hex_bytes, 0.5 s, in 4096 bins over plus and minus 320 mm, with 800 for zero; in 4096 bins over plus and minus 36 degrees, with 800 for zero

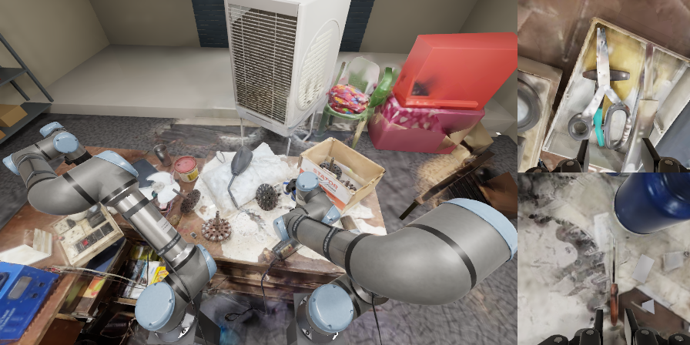R 197 905 532, 11 98 17, 89 -17 42, 21. L -789 856 700, 25 96 -10, 41 -1 91, 49. Camera 955, -1 76 65, 100 1 0

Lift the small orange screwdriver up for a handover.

7FF80684C800800800C268008008008008008006D3
